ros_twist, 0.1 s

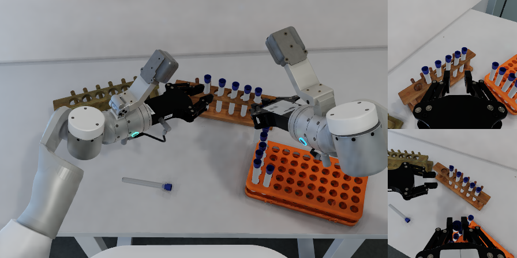R 498 -89 246, 68 34 -64, 46 -89 1, 14. L 577 13 182, 56 -77 -30, -81 -59 0, 23. Camera 24 7 878, 56 3 -83, 1 -100 -3

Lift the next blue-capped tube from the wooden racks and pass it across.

right_twist: {linear: {x: -0.062, y: -0.068, z: -0.006}, angular: {x: 0.00, y: 0.00, z: 0.00}}
right_gripper: {position: 0.000}
left_twist: {linear: {x: 0.099, y: 0.037, z: -0.107}, angular: {x: 0.05, y: -0.06, z: 0.38}}
left_gripper: {position: 0.023}
